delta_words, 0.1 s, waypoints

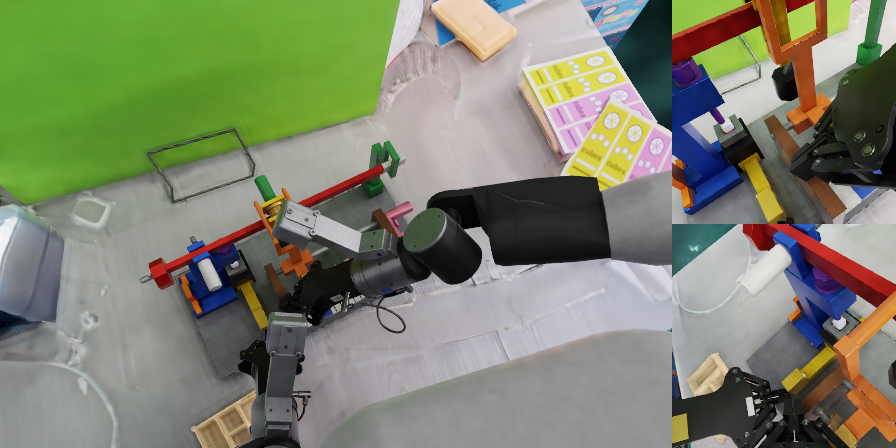R -68 828 178, -72 68 -13, 18 36 91, 0. L -97 895 146, -13 66 74, 98 20 -1, 0. Camera 928, 0 94 34, 100 0 0

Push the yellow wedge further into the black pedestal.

R right 7 down 8 away 1 tipright 1 L left 4 up 1 away 6 tipaway 0
